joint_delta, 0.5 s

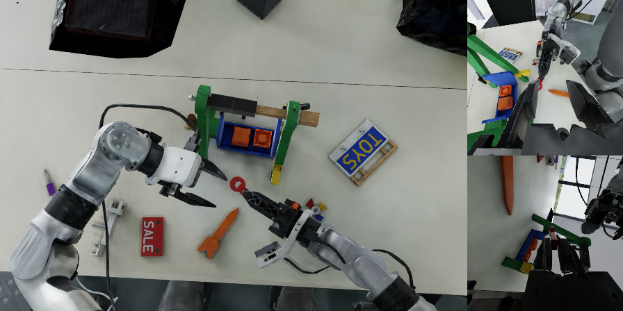R joints -24 -50 42 -16 -58 -16 0, 261 3 79, 46 86 -20, -7 26 96, 8. L joints -57 59 -42 8 -41 7 -82, 253 57 140, -25 -83 -49, -96 29 -1, 41. Camera 145 19 834, 24 2 -97, 10 -100 0

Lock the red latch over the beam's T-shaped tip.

R500500500500500500500492 L759452575527356189610502
